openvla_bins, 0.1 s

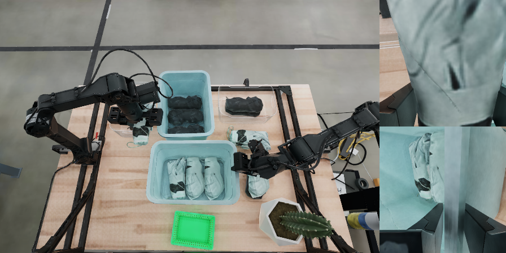R 166 156 762, -67 28 68, 74 29 61, 16. L -182 -4 797, 9 43 90, 99 4 -12, 54. Camera 934, -1 -41 -91

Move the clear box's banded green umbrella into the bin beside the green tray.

128 128 128 128 128 128 0 129 129 127 128 128 128 44
